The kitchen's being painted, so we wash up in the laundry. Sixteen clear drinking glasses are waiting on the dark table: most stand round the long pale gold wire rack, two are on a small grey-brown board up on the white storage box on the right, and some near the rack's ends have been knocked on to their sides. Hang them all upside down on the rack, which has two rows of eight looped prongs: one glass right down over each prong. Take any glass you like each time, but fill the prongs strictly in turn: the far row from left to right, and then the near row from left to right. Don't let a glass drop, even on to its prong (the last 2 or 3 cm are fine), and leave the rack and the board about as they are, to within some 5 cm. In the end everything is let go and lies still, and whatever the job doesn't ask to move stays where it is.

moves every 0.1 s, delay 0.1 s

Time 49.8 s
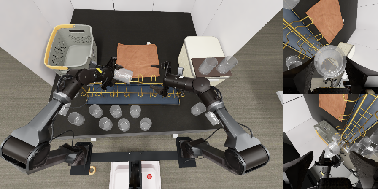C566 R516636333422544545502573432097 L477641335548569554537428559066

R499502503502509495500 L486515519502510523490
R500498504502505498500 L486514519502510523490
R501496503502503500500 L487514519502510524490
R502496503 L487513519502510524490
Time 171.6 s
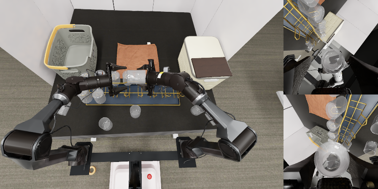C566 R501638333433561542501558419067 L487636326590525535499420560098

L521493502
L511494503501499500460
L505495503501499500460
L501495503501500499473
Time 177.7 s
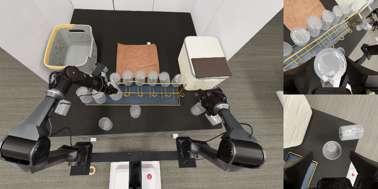C566 R603684313529595513536502407097 L467654317555581519571466439066

L491504507518512515490
L490505507518512515490
L490505507517513514490
L491506507516512513490
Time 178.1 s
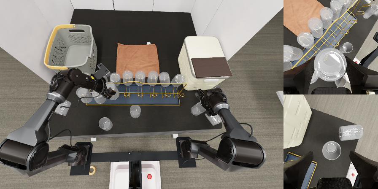C566 R603684313529595513536502407097 L464655318545586524564488424066

L492505508514511512490
L494504507511506508490
L496502507507503504490
L498501507505501501490
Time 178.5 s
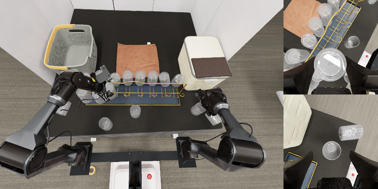C566 R603684313529595513536501407097 L461657318537588528553505416066

L499500507504500500490
L499500507504499500490
L499500507504499500490
L499500505503499500490
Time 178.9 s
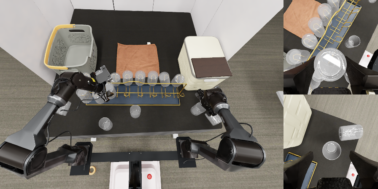C566 R603684313529595513536501407097 L461657318537588529552507415066

L499500503
hold
hold
hold
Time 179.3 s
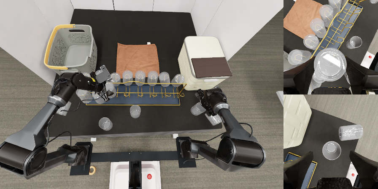C566 R603684313529595513536501407097 L461657319537587532553509416066

hold
R502512500 L501514502
R503524501 L502527503500500501490
R505533501 L503538504
R505535502 L505544505
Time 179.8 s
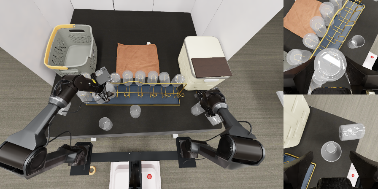C566 R604687313529595512536501407097 L460660320536587533553510416066

R504523503 L506533504
R502519503 L505530504
R501519502 L505530504
R501518501 L504527503
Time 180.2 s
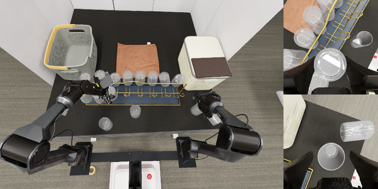C566 R605698313529595512536501407097 L460672321535588533552511415066

R501515501 L503523502498500500490
R501508502500500500460 L503514501498499500514
R501503501500500500460 L503508501499499500512
R501500500500500500474 L503505499498500499507
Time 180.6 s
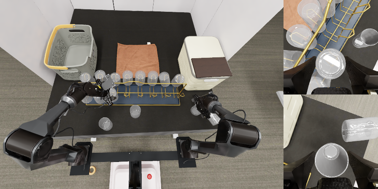C566 R605703313529595512536501407075 L461678322535587534552512416073

R500500501500501500490 L502506497497500500500
R500500501501500500490 L502507496496500500500
R501500500501501500490 L502507496496500500500
R501490501 L501497495497500500500
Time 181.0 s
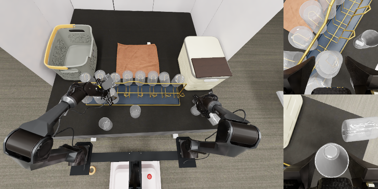C566 R605703313529595512536501407067 L461678323535587535553512416077

R500481500 L501486494
R498469501501500501490 L501476493
R496459504503499502490 L500467494498499499500
R488449506506498507490 L501465494495495496500
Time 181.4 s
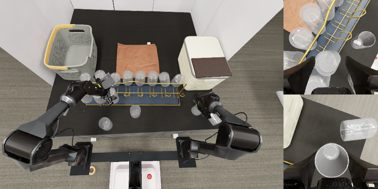C566 R604698313528595512535501406067 L462674322536588533553510416077

R481442506508498511490 L502465493492492493500
R477444506509497513490 L501473494490489491522
R475448506510496514490 L501480495490489490522
R475453505510496513490 L501484496490488489510
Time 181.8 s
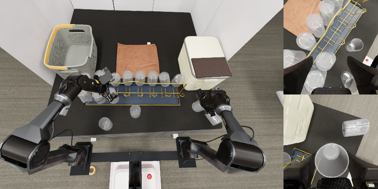C566 R600684314519597517535509407067 L463664320539587530558502418088

R473455507510496514490 L501486497490488489500
R471456508511496515490 L502487498490488489500
R473461508511496514490 L502489499491489490500
R469462510511495515490 L502490499490489489500
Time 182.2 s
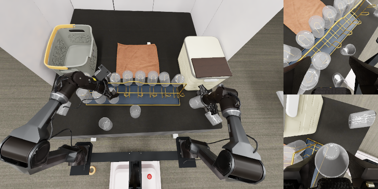C566 R591670315501597525535523409067 L465660320546585526568485428098

R466463511511495516490 L502491500489488488500
R469467510511495514490 L502493500490489490500
R465470511511495514490 L502494500489489489500
R461472513511494516490 L502494500488489489500
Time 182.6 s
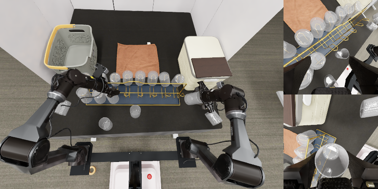C566 R581663317485594531534535412067 L466657319553581525573471439098

R465475512510495514490 L502495500489490490500
R462475513510494515490 L503494500489490489500
R458475513510493516490 L503494501488489488500
R463476512509493514490 L502495501489490490500
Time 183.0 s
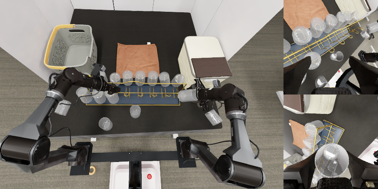C566 R571658319469588535530544416067 L467654320560577523575457451098

R461476513509493516490 L502495500488490490500
R458476514509493518490 L502495500488489489500
R463479513508494515490 L501495500489491490500
R461479514508493516490 L502495500489490489500
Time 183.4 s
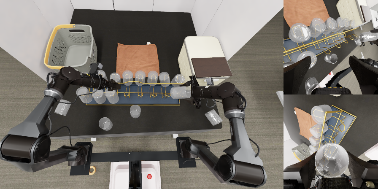C566 R559654321453580537527553420067 L468652321565572523575444465098

R459479514507493518490 L502496500487490488500
R464481512507494516490 L501498499488491490500
R462479512507494517490 L501498499487491489500
R459478512507493518490 L502498499486490488500
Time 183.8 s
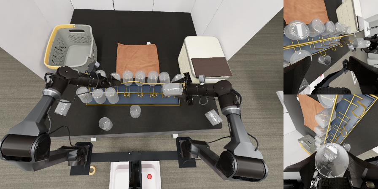C566 R547651324438570535523560423067 L469650322571566524570432479098

R464480511506494516490 L502498499488491490500
R462479511506494517490 L502497499488491489500
R459477511506493518490 L501497500487490488500
R463478510506494517490 L501497500488492490500
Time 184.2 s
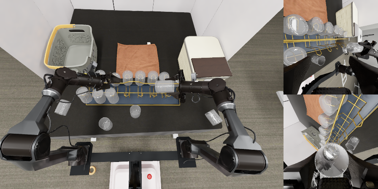C566 R536648327425558532519564426067 L470648322576560525563423494098

R461477509505494517490 L501496500488492489500
R458475510505494518490 L501496500487491489500
R460476509505494518490 L501497499488492489500
R459474509506494517490 L501496500488492489500
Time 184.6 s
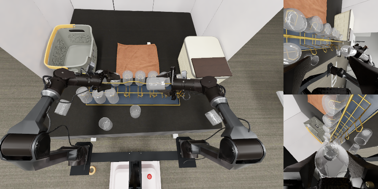C566 R523646329415546527513567427067 L471646323580554527554416509098

R456472508506495517490 L501496500488492489500
R454471508506495517490 L501495500488492489500
R454472507506496516490 L501494500487491487500
R457473507506497513490 L501493501487491487500
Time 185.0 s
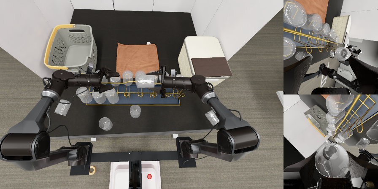C566 R510643331408533522507569428067 L472644324583548529542412523098

R465475505505498511490 L500494501488492489500
R479477504505499508490 L501492501487492487500
R490478502504499506490 L501491501486491485500
R495479501504499505490 L504489502484490483500
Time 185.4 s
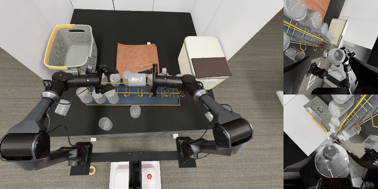C566 R500642332406527521504570429067 L472641325586540532528412538098

R496479501504500505490 L506488502483490482500
R496480500504500505490 L509489502487492486500
R496480500504499505490 L510492501491495490500
R497482500504499504490 L510495500495497494500
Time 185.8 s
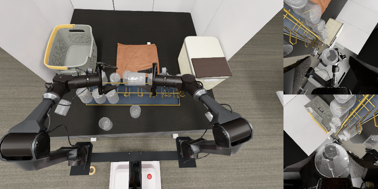C566 R500641332406525521503571430067 L474638327588531536508416553098

R498486498503499503490 L510496499496498495500
R498492497 L510497499496498496500
R499495497 L509497499496498496500
R500497498 L509498499496498496500
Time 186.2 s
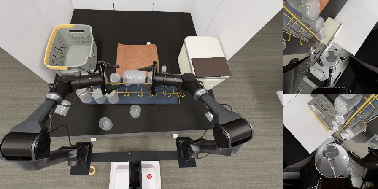C566 R499638333405522522501573431067 L477637328588528538503417556098

R500498499 L506498498497499497500
L504499498
L501499498
L501500498
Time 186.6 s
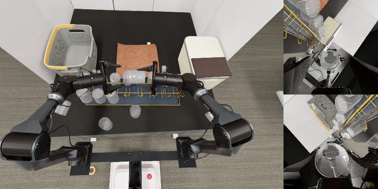C566 R499637332405522521501573432067 L479636328588527538499419558098

L501500498
L501499498
L501500498
hold
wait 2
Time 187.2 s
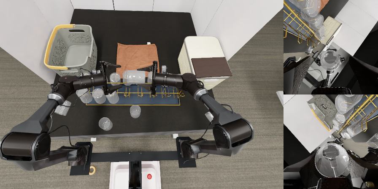C566 R499637332405522521501573432067 L479637328588527538499419559098

hold
L512498499
L525497498
L532497499500500499500
L533497501
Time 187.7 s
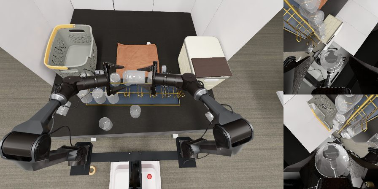C566 R499637332405522521501573432067 L484637327589527537499420560098

L526497504
L520498506
L510500507501499500460
L504500506500499500460
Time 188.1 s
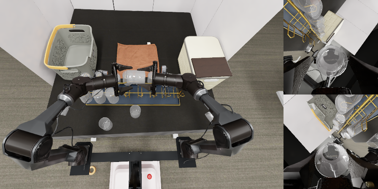C566 R499637332405522521501573432067 L493636326589526537499419559091

L501501505500499500473
L501502504501500501491
L501502504501500501491
L501502504500500501491
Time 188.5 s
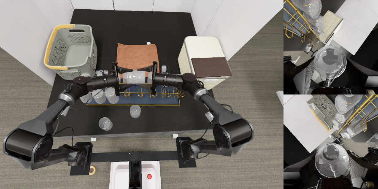C566 R499637332405522521502573432067 L493635327589525537498419559066

R500500500500500500526 L500502504
R500500499500500500526 L500502503
R499502499499500500516
R499508499 L500494499
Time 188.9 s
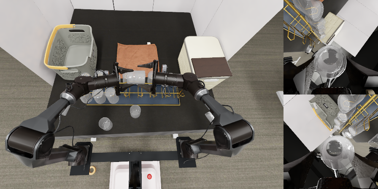C566 R499634332404520522500574433091 L494638328589527537499420560066

R500508500 L500493498
R500508500 L500493498
R501507500 L500493498
R510507500 L491494498
R519506500 L482495498
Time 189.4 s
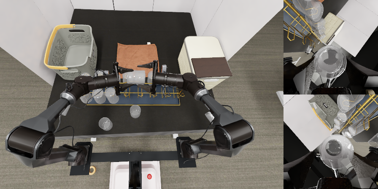C566 R499635332404520521500574432092 L494637328589527537499420560066

R529505500 L473498498503502501490
R536504499499501498500 L468503498504503503490
R540505496497503497500 L473507496506505506490
R542508495495506496500 L480508494508507508490
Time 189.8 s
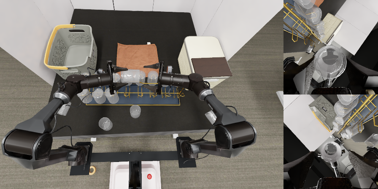C566 R506637333405521522500572431092 L487636328589526537500418558066

R539509495493506495500 L486507494509507509490
R539512494491508494506 L491505494510508509490
R540514493490509493506 L494504496512509510490
R538515494490509494500 L495504497511508509490
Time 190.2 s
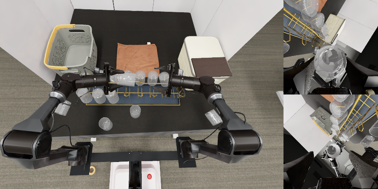C566 R522640332408528528497566425096 L482638326589533531515414549066

R538517494489511493500 L496506497511509510490
R539518493488512493500 L497508498512509511490
R531515493490510494500 L498508499510508509490
R532516493489511494500 L499510499510508510490
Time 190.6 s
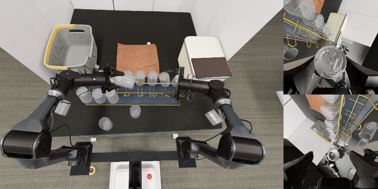C566 R534646331415538535492557418097 L481639324588539527529411535066

R535519492487512493500 L500511499511510511490
R529515493489510494500 L500509499509508509490
R530517492489511493500 L502510498509509510490
R534518491488512493500 L503510498511510511490
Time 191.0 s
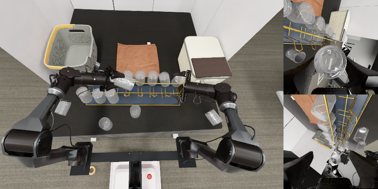C566 R544651330421547540485547413097 L480641324586546524540412524066

R528515493490510494500 L502509498509508509490
R530516492489511494500 L502510499510509509490
R534518491488512493500 L502510499511510511490
R528515492490510494500 L502509500509508509490
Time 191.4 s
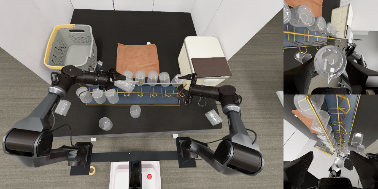C566 R555656328431558543476538410097 L480643322582553520553415508066

R530516491489511494500 L502509499510508510490
R534518489487513493500 L503510500511509511490
R529515491489511494500 L502509501509508509490
R531515490489511493500 L502509502510508509490
